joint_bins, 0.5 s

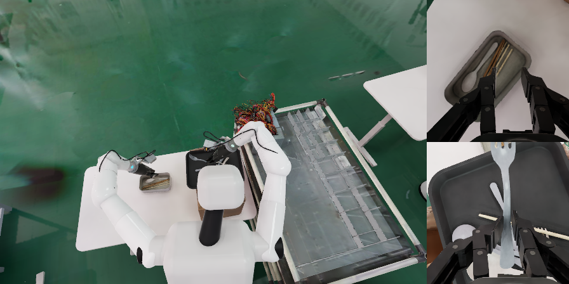R joints 124 -75 -90 36 -57 -84 38, 494 5 387, 4 54 -84, 96 -26 -11, 11. L joints -114 45 109 -33 53 70 -24, 507 353 225, 24 -29 -93, -73 -68 2, 30. Camera -107 -27 1581, 52 0 -85, -3 -100 -2

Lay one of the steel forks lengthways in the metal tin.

116 137 134 113 151 127 139 0 120 122 114 133 114 151 99 80
